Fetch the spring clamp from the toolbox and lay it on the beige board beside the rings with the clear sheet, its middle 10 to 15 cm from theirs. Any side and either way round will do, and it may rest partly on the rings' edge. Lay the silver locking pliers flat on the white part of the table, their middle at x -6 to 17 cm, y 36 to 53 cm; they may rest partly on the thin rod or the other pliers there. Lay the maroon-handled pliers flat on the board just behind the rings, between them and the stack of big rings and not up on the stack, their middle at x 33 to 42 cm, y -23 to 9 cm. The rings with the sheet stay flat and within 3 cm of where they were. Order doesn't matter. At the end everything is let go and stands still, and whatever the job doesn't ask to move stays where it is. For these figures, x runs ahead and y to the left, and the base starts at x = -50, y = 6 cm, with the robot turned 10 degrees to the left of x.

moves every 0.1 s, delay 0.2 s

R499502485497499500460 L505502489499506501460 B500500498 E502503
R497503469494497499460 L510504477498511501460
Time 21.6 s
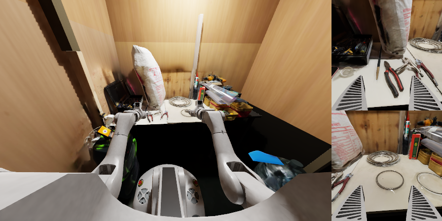C530 R562611441500544590600500500119e552591284 L449616437501546589600499500118e437592281 E500530

R496505455490496498460 L512508462497516502460
R494507448489495498460 L515510454497521503462
R494506445489495499467 L515512450496522504471
R495508445494495499490 L513513449496522504494
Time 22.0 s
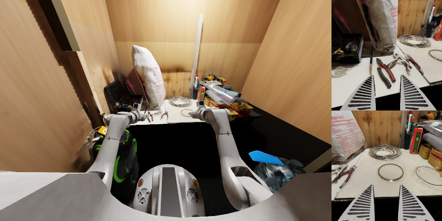C530 R561612427498552585600499504054e555593280 L455616427517548586598499481055e428592275 E500530

R496505466492497499500 L506508469498513503500
R498507464487498498500e588487514 L505507469498513503500
R504504451484497496500e594480519 L517507457497520502500
R506504432481496495500e607474507 L515509451497523504500
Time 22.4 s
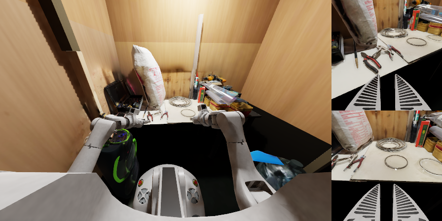C530 R557614411492558581599500510031e563596273 L460620410536552577590502456036e413588265 E500530

R509507413477495494500e687407498 L515509450497523504500
R510507420479496495500e673405498 L507506470498513503500
R527521401473500494500e667385493 L507506471498513503500
R540536385467503493500e646377487 L516506457498520502500
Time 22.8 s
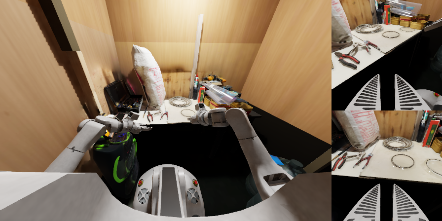C530 R548610407485559579598499519031e583592275 L467623392555557561573502432036e401580260 E500530

R549541377465505491500e621376483 L517509451497523503500
R555539379466506490500e594384480 L515511451496522503500
R552528390471506490500e566400478 L511507461497518503500
R539513412479503491500e540424480 L509505470498515502500
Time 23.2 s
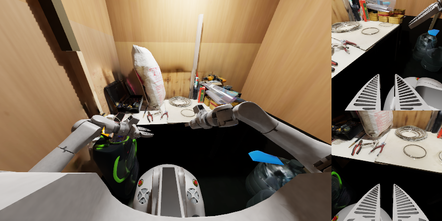C530 R542611388478570569596501530031e613574276 L473624378566560545555502417036e395574258 E500530

R520496453491500494500 L505502484499508501500
R504494469494498498500 L500500497e492487502
R501495484497499499500 Le493489502
R502497497 L497500502
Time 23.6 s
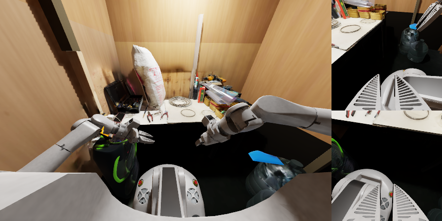C530 R554620350487590542596500528031e631545270 L478627365572563528537499407036e391569260 E500530

R501497501
R500498502
hold
R501498502
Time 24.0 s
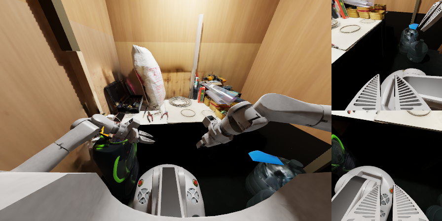C530 R554620347488591540596500529031e632542269 L478627365572563528537500407036e390567260 E500530

hold
hold
hold
B505499502
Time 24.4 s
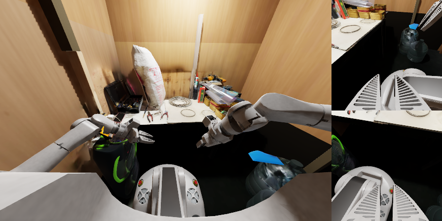C530 R554619347488591540596500529031e632541269 L477627365572563528537500407036e389566260 E500530

B510498504
B514497506
B518496506
B520495507
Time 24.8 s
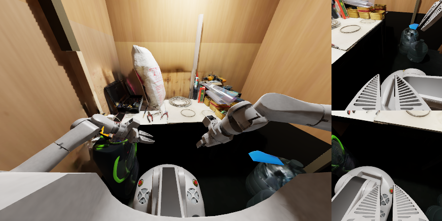C530 R554619347488591540596500529031e632541269 L478627365572563528537500407036e390566260 E500530

B521495508
B522495508
B522495507
B522495507
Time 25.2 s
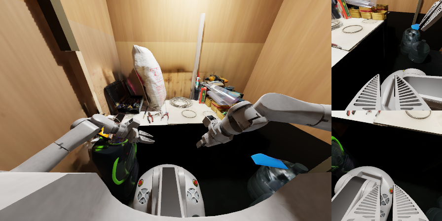C530 R554619347488591540596500528031e632541269 L478627365572563528537500407036e389566260 E500530

B522495507
B522495508
B522495508
B522495508
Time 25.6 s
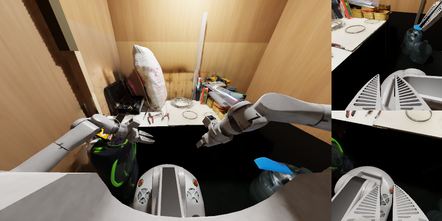C530 R554619347488591540596500528031e632541269 L478627365572563528537500407036e389566260 E500530

B521495507
B521495507
B521495507
B521494508
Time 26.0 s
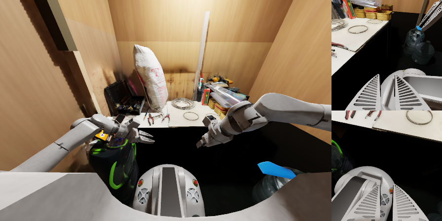C530 R554619347488591540596500528031e632541269 L478627365572563528537500407036e389566260 E500530

B522494508
B522494508
B522495507
B522495507
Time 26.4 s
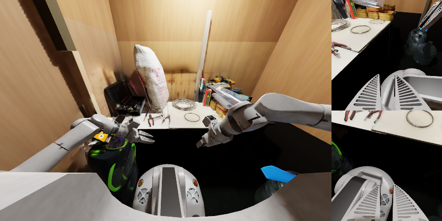C530 R554619347488591540596500528031e632541269 L478627365572563528537500407036e389566260 E500530

B522495507
B521495507
B521495508
B521494508
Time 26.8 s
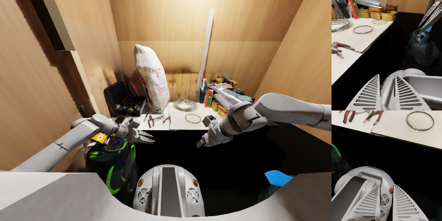C530 R554619347488591540596500528031e632541269 L478627365572563528537500407036e389566260 E500530

B521494508
B522494508
B522495507
B522495507
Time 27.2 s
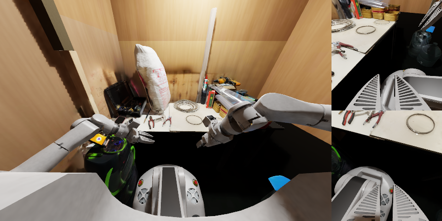C530 R554619347488591540596500528031e632541269 L478627365572563528537500407036e389566260 E500530

B522495507
B522495507
B521494508
B521494508
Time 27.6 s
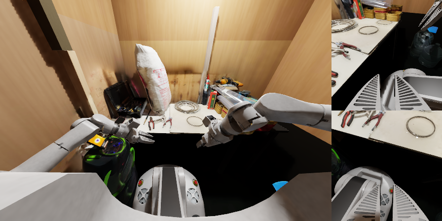C530 R554619347488591540596500528031e632541269 L478627365572563528537500407036e389566260 E500530

B521494507
B521495508
B522495507
B522495508
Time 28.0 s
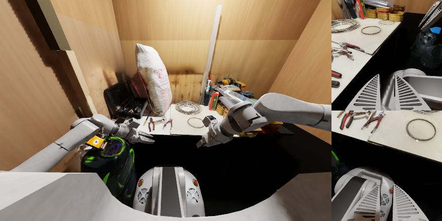C530 R554619347488591540596500528031e632541269 L478627365572563528537500407036e389566260 E500530

B522495508
B522494507
B522494507
B521494507
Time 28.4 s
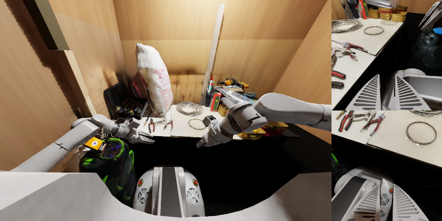C530 R554619347488591540596500528031e632541269 L478627365572563528537500407036e389566260 E500530

B521495508
B521495508
B521495508
B522495507
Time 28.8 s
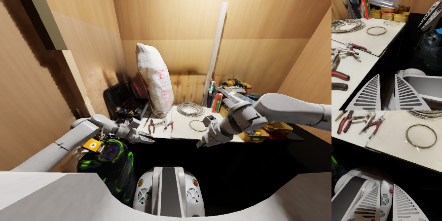C530 R554619347488591540596500528031e632541269 L478627365572563528537500407036e389566260 E500530

B522494507
B522494507
B522494508
B521494508
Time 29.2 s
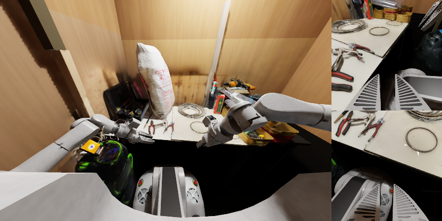C530 R554619347488591540596500528031e632541269 L478627365572563528537500407036e389566260 E500530

B521495508
B521495507
B521495507
B521495507
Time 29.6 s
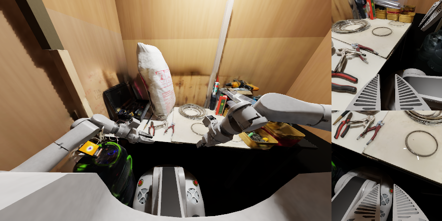C530 R554619347488591540596500528031e632541269 L478627365572563528537500407036e389566260 E500530

B522495508
B522494508
B522494508
B522494507
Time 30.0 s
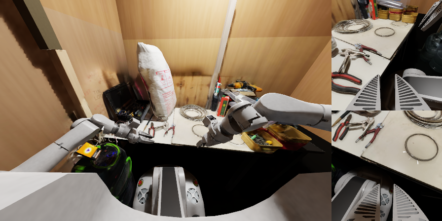C530 R554619347488591540596500528031e632541269 L478627365572563528537500407036e389566260 E500530

B521495507
B521495507
B521495508
B521495508
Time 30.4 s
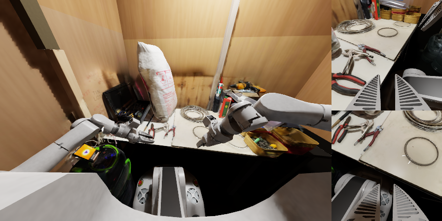C530 R554619347488591540596500528031e632541269 L478627365572563528537500407036e389566260 E500530

B521495508
B522495507
B522495507
B522495507
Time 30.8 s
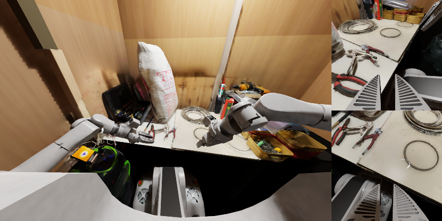C530 R554619347488591540596500528031e632541269 L478627365572563528537500407036e389566260 E500530

B522495507
B521495508
B521496508
B521496508
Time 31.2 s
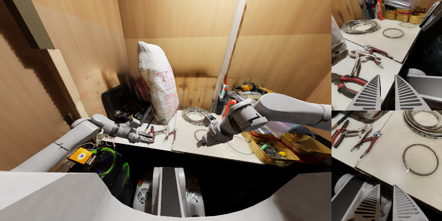C530 R554619347488591540596500528031e632541269 L478627365572563528537500407036e389566260 E500530

B522496507
B522496507
B522496507
B522497507
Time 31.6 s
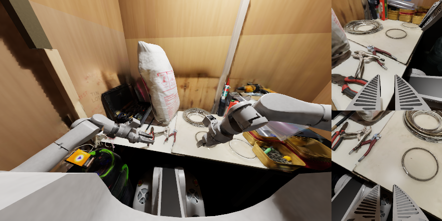C530 R554619347488591540596500528031e632541269 L478627365572563528537500407036e389566260 E500530

B522497508
B522497508
B522497508
B522497507
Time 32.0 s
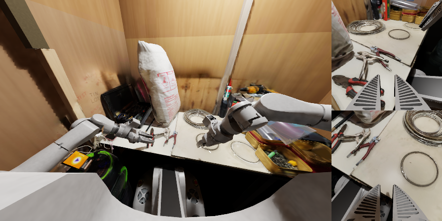C530 R554619347488591540596500528031e632541269 L478627365572563528537500407036e389566260 E500530

B522497507
B522497507
B522497508
B522497508
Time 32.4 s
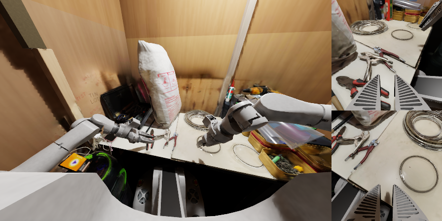C530 R554619347488591540596500528031e632541269 L478627365572563528537500407036e389566260 E500530

B522497508
B522497507
B522497507
B522497507
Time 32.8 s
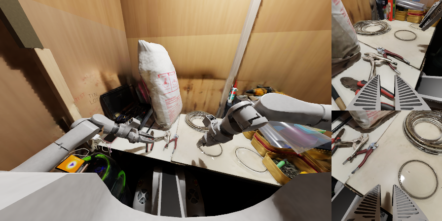C530 R554619347488591540596500528031e632541269 L478627365572563528537500407036e389566260 E500530

B522496508
B522496508
B522496508
B522497507
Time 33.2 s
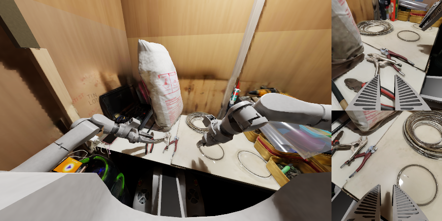C530 R554619347488591540596500528031e632541269 L478627365572563528537500407036e389566260 E500530

B522497507
B522497508
B522497508
B522497507
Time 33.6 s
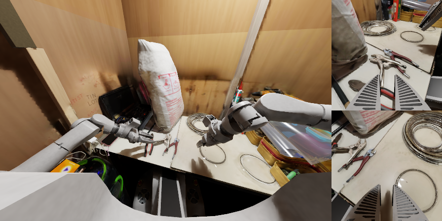C530 R554619347488591540596500528031e632541269 L478627365572563528537500407036e389566260 E500530

B522497507
B517498505
B512498503
B507499502
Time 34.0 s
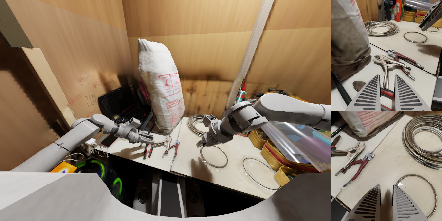C530 R554619347488591540596500528031e632541269 L478627365572563528537500407036e389566260 E500530

hold
hold
hold
hold
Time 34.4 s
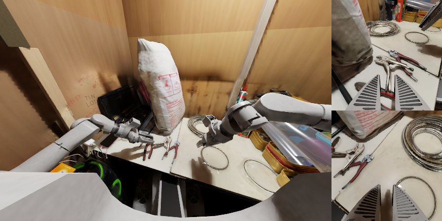C530 R554619347488591540596500528031e632541269 L478627365572563528537500407036e390567261 E500530

L507511501500500502500
L515522502499500503500
L519526505499500503500
L519526509500500503500
L514518508
L509509507
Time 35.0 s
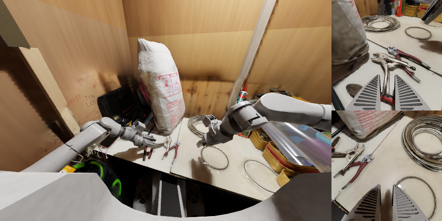C530 R554619347488591540596500528031e632541269 L484636365570566527536500407036e392569264 E500530

L507507506
L507507505
L503504503
L501501502
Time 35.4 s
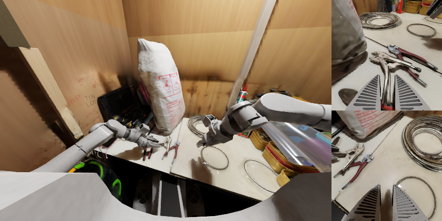C530 R554619347488591540596500528031e632541269 L488641367569567527536500407036e395572267 E500530

hold
hold
hold
hold
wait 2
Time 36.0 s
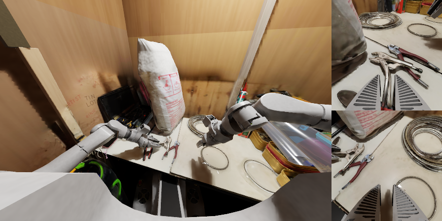C530 R554619347488591540596500528031e632541269 L489641368569567527536500407036e396572268 E500530

L500500500500500500463
L500500500500500500463
L500500500500500500483
L500500500500500500486
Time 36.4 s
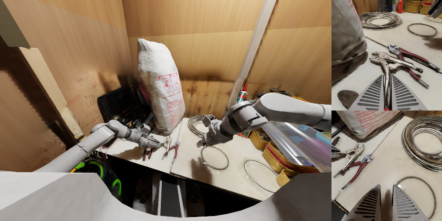C530 R554619347488591540596500528031e632541269 L489641368569567527536501407015e396572268 E500530

L500500500500500500486
L500500500500500500486
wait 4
L499486499
L498473499
L482468489501495498490
L466469480503490496490
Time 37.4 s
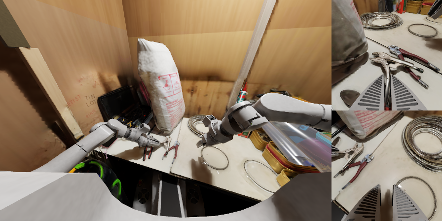C530 R554619347488591540596500528031e632541269 L488639368569567528537501407014e395572266 E500530

L455490471501487497490
L453504467499487498490
L450511471499488499490
L451512475500489499490
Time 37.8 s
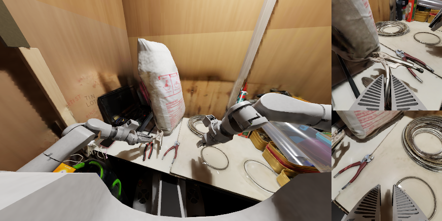C530 R554619347488591540596500528031e632541269 L471626364565562543551505414014e390569248 E500530

R488504500500502502500 L450511478500489498490
R488504500499503500500 L473508485499493499490
R482500505500503501500e497475522 L471508486499493499490
R486487518503504498500e495454533 L478502492501495499490
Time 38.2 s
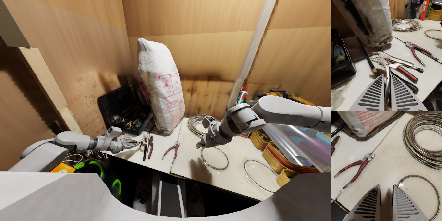C530 R552623344487592538596502527031e632541270 L450629357558561554565505424014e390567228 E500530

R473488520503508497500e485430561 L470508490501492499490
R465492519503511496500e470415585 L458510489501488499490
R465496520503514494500e454409599 L461522493500491500490
R471501520502517491500e438412602 L477531497499497500490
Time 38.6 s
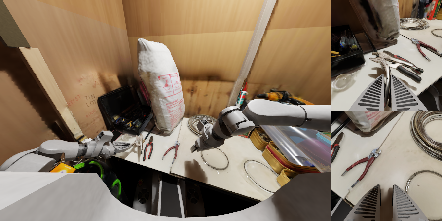C530 R542626342485593534597507524031e629535279 L438630354552560561573506432014e392567219 E500530

R477502525503517490500e426427592 L489523501
R472506521503514492500e421454574 L496513504
R466507513501510495500e432481550 L500509504
R465508504499507498500 L500508504
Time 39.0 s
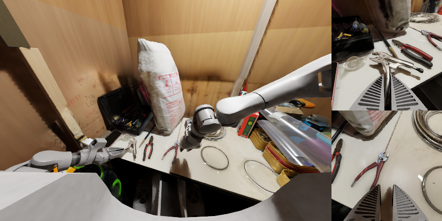C530 R528627345496594534600503505031e612516307 L428641353548561563577506436014e395568216 E500530

R480506500499503500500 L500503503
R493504497e490499505 L500499502
R498501499e495496502 L500498502
L500498502
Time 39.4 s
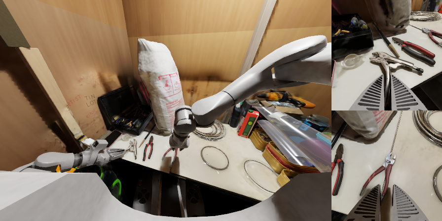C530 R518630347501594534600500496031e594513320 L428644353548561563576505436014e395569217 E500530

L500498501
L500498501
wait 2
R502511507500502499500 L500499501499500500524
R504521514500503499500 L500500501499500500524
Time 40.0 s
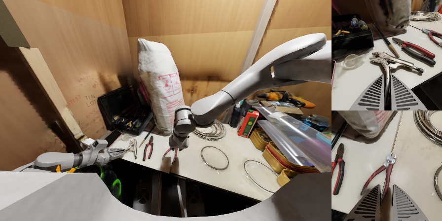C530 R518630347501594534600500496031e593512320 L428643353549561563576506436014e395569217 E500530

R504527513500503500500 L501500500500500500520
R502528512e488504505
R501522507e486498506 L498486495
R499511506 L494470491
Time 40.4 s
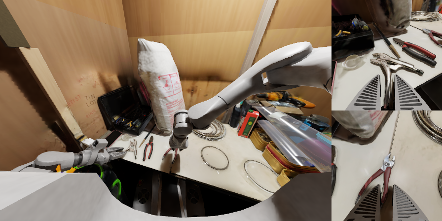C530 R519638352503594534600500492031e592515321 L428643354548561563576506436035e394569217 E500530

R499508505 L492459502500496497500
R500510503 L491454516500491495500
R499507500 L493456535501488494500
R499503499 L497460548501487494500
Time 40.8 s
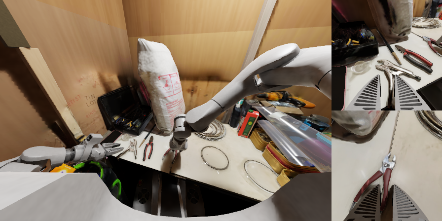C530 R520643355503594534600500492031e588515322 L425629355547559566579505439035e394567216 E500530

Re495496501 L506471558500489497500
Re495495502 L513479563499492501500
R499498501 L517483565499494502500
L516485567499495502500
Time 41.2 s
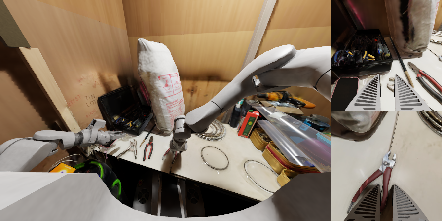C530 R520645354503594534600500492031e588516323 L424618371540557572588499452035e394572226 E500530

L515486567498494501500
L513486568499493501500
L511490569498493502500
L510495568497494502500
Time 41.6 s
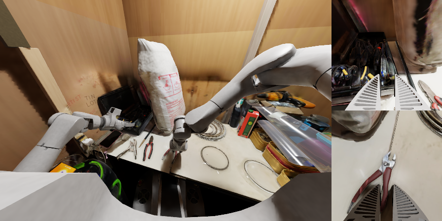C530 R520644354503594534600500492031e587515323 L434616399532561572592499460035e396575258 E500530

L505496558497495502500
L502499547497496501500
L499499526498497501500
L498495510
